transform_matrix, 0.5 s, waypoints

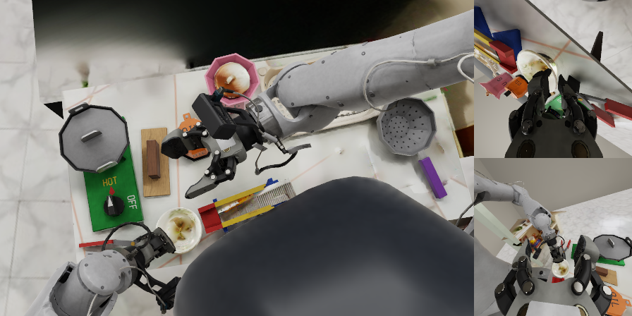R 334 52 336, -8 100 -3, 95 7 -30, 87. L 269 155 52, 11 -47 -88, -19 86 -48, 12. Camera 181 19 1011, 19 -9 -98, -44 -90 0
right matrix: 0.298 0.951 -0.079 0.334 0.052 0.066 0.996 0.052 0.953 -0.301 -0.030 0.336; gripper: 0.087
left matrix: -0.975 -0.191 0.114 0.269 -0.222 0.856 -0.467 0.155 -0.008 -0.481 -0.877 0.052; gripper: 0.012

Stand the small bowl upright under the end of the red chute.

right matrix: 0.358 0.933 0.032 0.392 0.304 -0.149 0.941 0.008 0.883 -0.327 -0.337 0.330; gripper: 0.064
left matrix: -0.977 -0.187 0.103 0.265 -0.213 0.852 -0.478 0.138 0.002 -0.489 -0.872 0.045; gripper: 0.000
